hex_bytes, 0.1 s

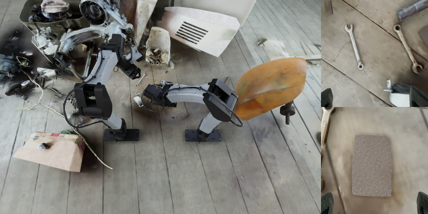R 28 812 426, 10 87 48, 99 -3 -14, 85. L -151 698 543, 30 91 28, 70 -2 -71, 80. Camera 879, 0 91 42, 100 0 0

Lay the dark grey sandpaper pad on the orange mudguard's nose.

7F78008407FA7FE7FF2508008008008008008002E7
